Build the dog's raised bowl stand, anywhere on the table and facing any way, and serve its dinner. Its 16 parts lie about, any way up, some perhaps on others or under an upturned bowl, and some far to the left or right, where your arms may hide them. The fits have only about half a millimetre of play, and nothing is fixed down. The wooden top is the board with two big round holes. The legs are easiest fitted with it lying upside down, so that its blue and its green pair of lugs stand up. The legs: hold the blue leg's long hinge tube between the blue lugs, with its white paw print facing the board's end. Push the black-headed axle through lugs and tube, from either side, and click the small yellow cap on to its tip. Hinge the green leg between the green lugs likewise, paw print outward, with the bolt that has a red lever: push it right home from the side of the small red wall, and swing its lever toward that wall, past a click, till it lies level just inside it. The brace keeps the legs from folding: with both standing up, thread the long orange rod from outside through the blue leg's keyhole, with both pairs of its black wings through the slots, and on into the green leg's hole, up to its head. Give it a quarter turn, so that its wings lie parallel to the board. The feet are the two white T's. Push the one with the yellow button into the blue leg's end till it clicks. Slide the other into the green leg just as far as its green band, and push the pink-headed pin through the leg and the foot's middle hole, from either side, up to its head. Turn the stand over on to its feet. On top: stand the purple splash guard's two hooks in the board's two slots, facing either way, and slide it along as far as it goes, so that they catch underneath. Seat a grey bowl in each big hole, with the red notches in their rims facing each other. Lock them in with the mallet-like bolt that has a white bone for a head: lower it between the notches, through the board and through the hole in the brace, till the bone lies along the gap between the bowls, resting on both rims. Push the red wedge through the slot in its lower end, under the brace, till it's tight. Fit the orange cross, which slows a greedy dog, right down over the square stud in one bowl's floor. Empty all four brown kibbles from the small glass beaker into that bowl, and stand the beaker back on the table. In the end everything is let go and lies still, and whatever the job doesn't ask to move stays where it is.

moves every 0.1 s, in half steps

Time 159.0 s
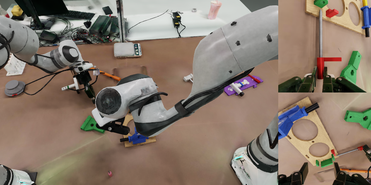C552 R483671361502588547404489525056e589559325 L439710397537571440513433427015e381581353

R458528494483548532500
R458530494483548532500
R456530495482548531500
R456532495482548531500
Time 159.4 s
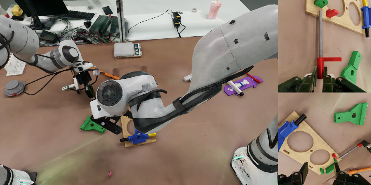C552 R480673359498592540414478546056e589559326 L439710397537571440513433427015e381581353

R457532496482548531500
R457532496482550531500
R458534494482550531500
R461534493480550530500
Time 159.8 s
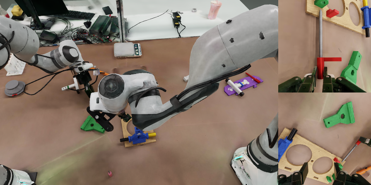C552 R476675358492594533431471566056e588560327 L439710397537571440513433427015e381581353

R464536493481550528500
R466536494481550528500
R467538492481550528500
R468538491480550527500
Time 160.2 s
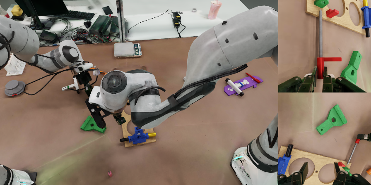C552 R473677357486595527452469582056e587561328 L439710398537571440513433427015e381581353

R471538490480548527500
R469538492480548527500
R469538492481550526500
R471538490479550524500
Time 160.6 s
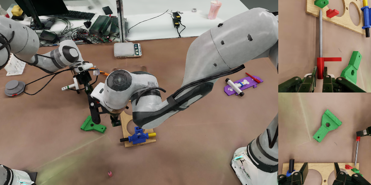C552 R469679356479595523476472593056e587561329 L439710398537571440513433427015e381581353

R469540489479550524500
R467540488478550526500
R467542488478550526500
R467544488479548524500
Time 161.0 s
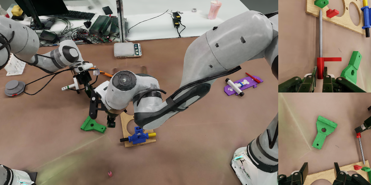C552 R466682356471594519502480598056e585562330 L439710398537571440513433427015e381581353

R467546485479548524500
R465546484479548524500
R466550487477548523500
R466554490477548523500
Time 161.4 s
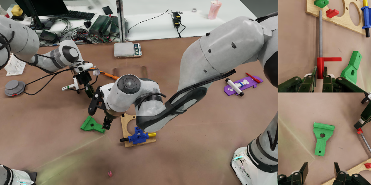C552 R462685354463591517527492596056e582564330 L439710398537571440513433427015e381581353

R470554495483534518500
R473554497491522511500
R478550497494512506500
R478544497496508502500
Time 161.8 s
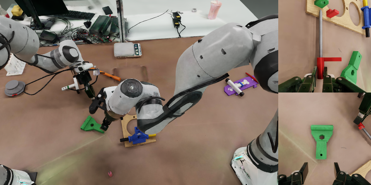C552 R461690355460590516537499593056e579567331 L439710398537571440513433427015e381581353

R477540499499506502500
R474538500
R471538500
R469534499
